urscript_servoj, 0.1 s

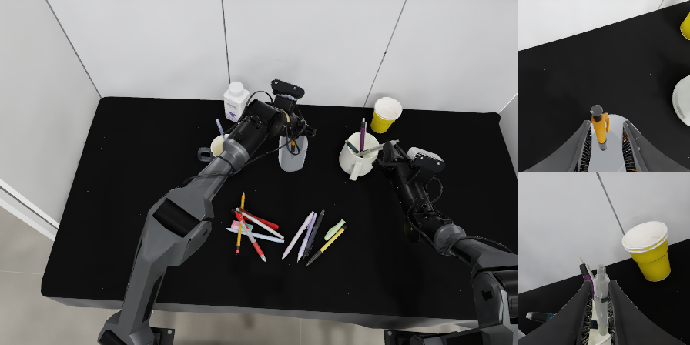R joints 5 92 -35 0 -42 25, 433 -260 153, 98 11 -18, 2 -91 -42, 10. L joints -35 129 -128 1 53 -11, 501 -31 141, 51 -36 -78, -44 -89 13, 22. Camera -48 51 900, 48 0 -88, 2 -100 1
servoj([0.0884, 1.6050, -0.6037, 0.0022, -0.7412, 0.4300]) # right
rq_move(231) # right
servoj([-0.6159, 2.2586, -2.2264, 0.0197, 0.9230, -0.1842]) # left
rq_move(200) # left

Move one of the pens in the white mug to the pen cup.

servoj([0.0965, 1.4743, -0.8098, 0.0039, -0.2800, 0.3347]) # right
rq_move(255) # right
servoj([-0.6118, 2.2042, -2.1879, 0.0193, 0.9378, -0.1807]) # left
rq_move(199) # left
